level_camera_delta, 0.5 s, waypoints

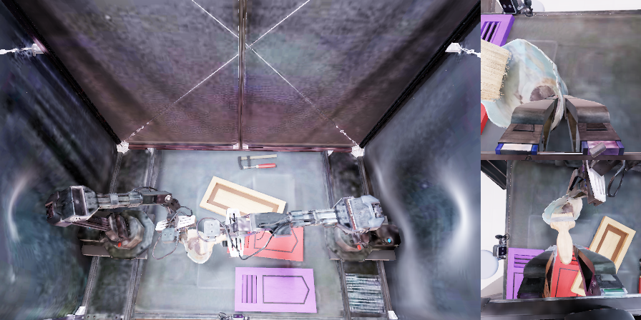R -52 985 168, -48 87 -4, -9 0 100, 27. L -215 1141 182, 21 77 -60, -98 15 -15, 5. Camera 1241, 1 90 43, 100 -1 0

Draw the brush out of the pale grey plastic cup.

R463549506499501502489 L500500500500500500497
